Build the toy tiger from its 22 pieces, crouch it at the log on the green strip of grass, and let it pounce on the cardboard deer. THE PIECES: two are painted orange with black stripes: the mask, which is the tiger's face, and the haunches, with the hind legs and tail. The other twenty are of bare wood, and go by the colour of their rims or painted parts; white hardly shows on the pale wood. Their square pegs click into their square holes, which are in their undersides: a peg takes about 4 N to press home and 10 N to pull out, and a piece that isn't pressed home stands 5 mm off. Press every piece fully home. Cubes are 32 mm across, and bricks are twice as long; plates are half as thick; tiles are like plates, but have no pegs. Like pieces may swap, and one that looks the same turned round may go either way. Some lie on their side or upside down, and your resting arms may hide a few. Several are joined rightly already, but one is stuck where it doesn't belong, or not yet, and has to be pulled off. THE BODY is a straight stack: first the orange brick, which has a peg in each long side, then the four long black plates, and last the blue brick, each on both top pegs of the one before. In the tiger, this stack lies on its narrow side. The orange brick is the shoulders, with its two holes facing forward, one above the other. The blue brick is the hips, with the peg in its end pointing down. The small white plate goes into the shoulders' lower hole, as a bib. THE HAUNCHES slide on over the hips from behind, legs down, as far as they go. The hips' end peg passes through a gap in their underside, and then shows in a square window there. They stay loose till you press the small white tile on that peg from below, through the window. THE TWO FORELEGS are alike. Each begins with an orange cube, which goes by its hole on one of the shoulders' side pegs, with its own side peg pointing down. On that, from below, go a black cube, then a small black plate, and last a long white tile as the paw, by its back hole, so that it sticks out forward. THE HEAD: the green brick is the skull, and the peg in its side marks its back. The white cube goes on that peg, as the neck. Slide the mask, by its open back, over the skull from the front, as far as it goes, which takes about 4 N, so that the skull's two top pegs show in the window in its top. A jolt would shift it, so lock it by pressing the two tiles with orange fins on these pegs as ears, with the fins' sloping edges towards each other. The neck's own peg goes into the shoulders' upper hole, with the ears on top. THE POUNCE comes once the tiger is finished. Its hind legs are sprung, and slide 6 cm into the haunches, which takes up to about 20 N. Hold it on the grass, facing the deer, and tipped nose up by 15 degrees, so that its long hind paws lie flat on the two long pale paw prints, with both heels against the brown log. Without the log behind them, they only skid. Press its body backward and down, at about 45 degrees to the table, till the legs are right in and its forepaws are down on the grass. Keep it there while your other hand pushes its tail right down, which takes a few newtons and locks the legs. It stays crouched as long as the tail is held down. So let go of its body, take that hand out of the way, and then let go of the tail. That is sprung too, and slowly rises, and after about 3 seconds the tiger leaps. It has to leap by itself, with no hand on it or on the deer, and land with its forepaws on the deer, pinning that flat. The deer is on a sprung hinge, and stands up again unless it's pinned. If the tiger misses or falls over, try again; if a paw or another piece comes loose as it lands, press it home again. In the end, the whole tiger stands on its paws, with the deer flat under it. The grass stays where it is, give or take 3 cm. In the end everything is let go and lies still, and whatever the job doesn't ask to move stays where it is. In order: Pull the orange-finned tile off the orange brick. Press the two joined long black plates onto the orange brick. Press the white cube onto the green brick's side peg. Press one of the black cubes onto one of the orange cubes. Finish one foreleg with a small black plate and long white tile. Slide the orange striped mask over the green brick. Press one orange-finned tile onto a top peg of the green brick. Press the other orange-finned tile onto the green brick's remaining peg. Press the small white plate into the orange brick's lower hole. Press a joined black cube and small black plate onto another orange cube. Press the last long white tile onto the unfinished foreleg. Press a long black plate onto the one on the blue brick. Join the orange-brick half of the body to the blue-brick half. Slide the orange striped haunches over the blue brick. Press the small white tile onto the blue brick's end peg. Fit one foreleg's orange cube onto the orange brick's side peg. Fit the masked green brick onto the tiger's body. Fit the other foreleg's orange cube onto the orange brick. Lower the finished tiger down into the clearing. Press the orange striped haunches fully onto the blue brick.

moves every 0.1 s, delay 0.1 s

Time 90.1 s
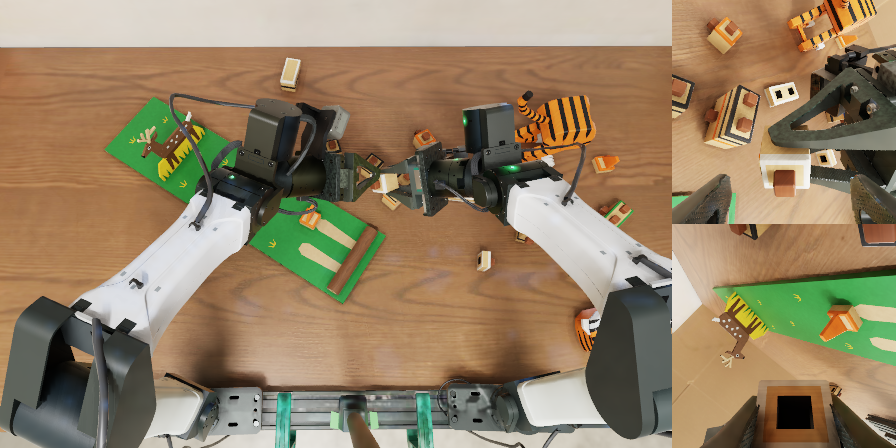C571 R520664325422558524522561424031 L513654322578553533563434459059

R501491505502499502490
R501491504503499502490
R501491505503499502490
R501492505503499502490
R501492504503499502490
R501492504503499502490
R500492504502499502490
R500492504
R501492505503499502490
R501492505502499502490
R501492504
R501492505503499502490
R501492505503499501490
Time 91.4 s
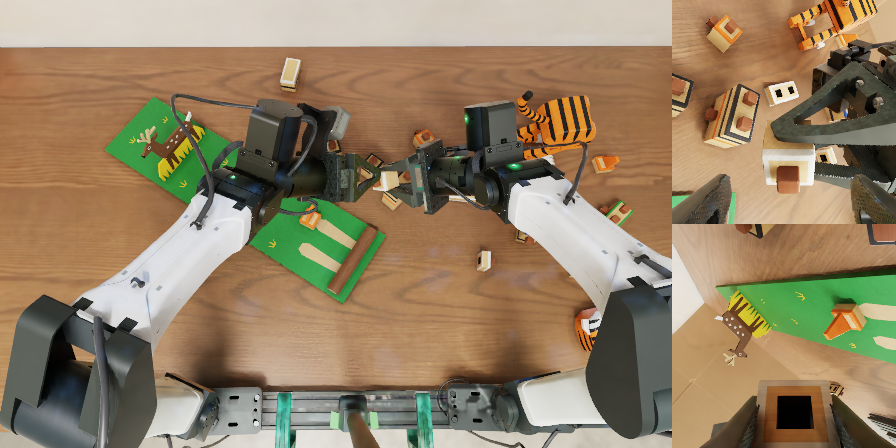C571 R520664325421557524522561424031 L513655322578554532563434459059

R501492504
R501492505503499501490
R501492505503499501490
R501492505503499501490
R501492505503499501490
R501492505503499501490
R500493504
R500495502
R500498500
R500498500
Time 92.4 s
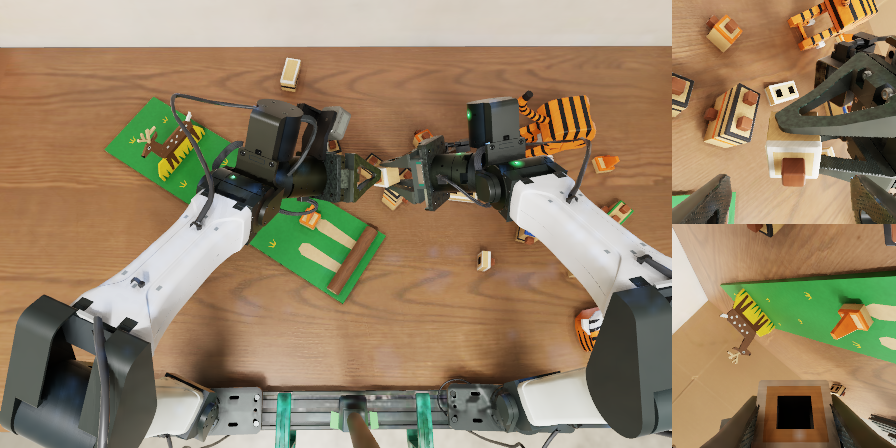C571 R520662326421556524522563426031 L513655322578554532563434459059

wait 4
L506504501499500498500
L513508501499500497500
L519512503499500497500
L521514505498499498500
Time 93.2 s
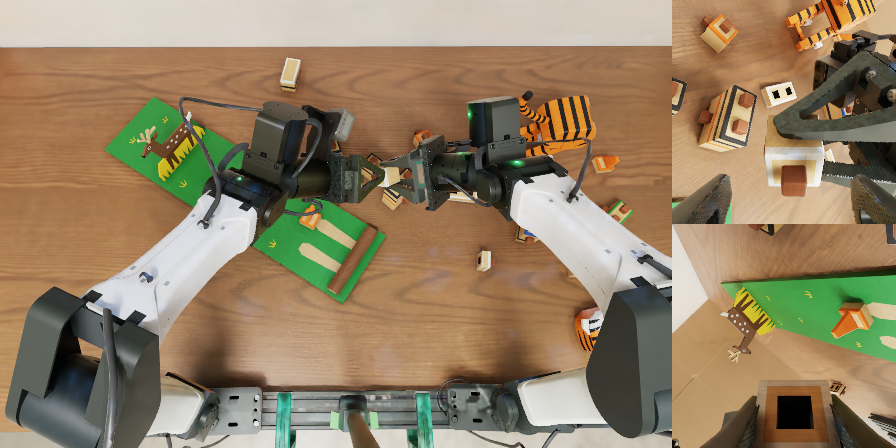C571 R520662326421556524522563426031 L517657322580552531561432458059

L517512507
L513509509499497500500
L507501509501497500500
L504497509502497500500
